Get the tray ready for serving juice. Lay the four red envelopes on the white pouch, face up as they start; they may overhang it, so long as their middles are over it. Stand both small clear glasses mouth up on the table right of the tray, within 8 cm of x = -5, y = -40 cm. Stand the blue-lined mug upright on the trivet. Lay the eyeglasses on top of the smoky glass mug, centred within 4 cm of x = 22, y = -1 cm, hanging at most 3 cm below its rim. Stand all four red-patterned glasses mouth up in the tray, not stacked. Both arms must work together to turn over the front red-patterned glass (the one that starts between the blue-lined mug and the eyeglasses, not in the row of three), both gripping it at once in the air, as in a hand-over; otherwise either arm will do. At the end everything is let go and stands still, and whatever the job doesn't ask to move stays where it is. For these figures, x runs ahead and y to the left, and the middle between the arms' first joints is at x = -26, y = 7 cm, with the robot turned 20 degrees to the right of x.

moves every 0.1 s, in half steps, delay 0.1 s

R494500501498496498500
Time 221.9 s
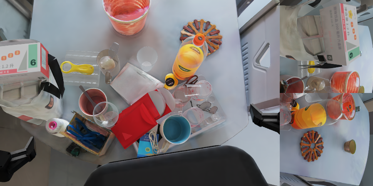C577 R584661288466558574592502540107e595628165 L419662261508560580600500491107e443623138

R490500503496492496500
R477498506497482494500e564482522
R469500507495476493500e579476532
R482504502495482491500
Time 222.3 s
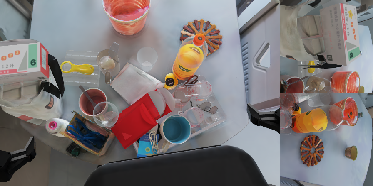C577 R581661289462560570588501547107e602627167 L419662261508560580600500491107e443623138

R482502504495482491500
R475502506493478491500
R469498509495478491500
R469498509495478491500
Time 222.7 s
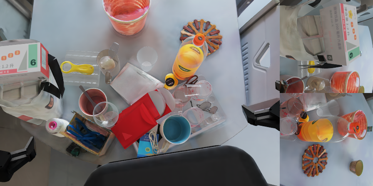C577 R577662290457566561581498559107e614625175 L419662261508560580600500491107e443623138

R467500507495476491500e559486560
R471498507495476491500e557482560
R475502506493478491500
R471502507495476491500
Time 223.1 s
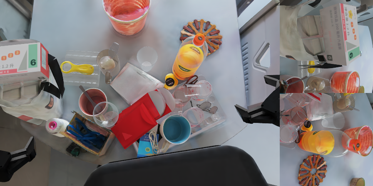C577 R571662291452572551570497571107e624623187 L419662261508560580600500491107e443623138

R471500509495478491500
R475502508493480493500
R475500508495480493500
R477500508495480491500e530476565
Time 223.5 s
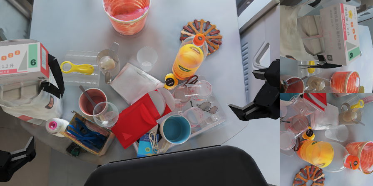C577 R565662292449576540559497581107e631621200 L419662261508560580600500491107e443623138

R481500506497484494500e525476553
R487500507499488494500
R486502505496488496500
R486500505496488496500
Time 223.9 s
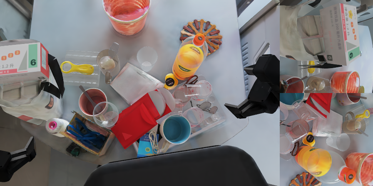C577 R561662293448580532549497587107e636617210 L419662261508560580600500491107e443623138

R487500505496488496500
R487500505496488496500
R489502505498490496500
R492502503498492496500
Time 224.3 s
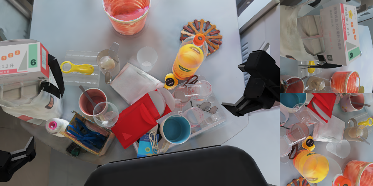C577 R559662293448582526542498591107e638615218 L419662261508560580600500491107e443623138

R490500501496492498500
R492500503498492498500
R492500503498492496500e509474531
R492502503498492496500e509472535
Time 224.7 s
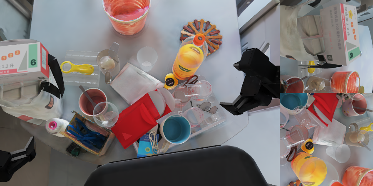C577 R557663293449583521537499593107e639612224 L419662261508560580600500491107e443623138

R493500505498492496500
R492500503496494498500
R493500505498496498500
R495500506500494496500
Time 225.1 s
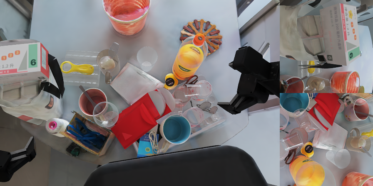C577 R555663294449584517532500595107e640608230 L419662261508560580600500491107e443623138

R494500503498492496500
R492500503498494498500
R495500506
R500500504
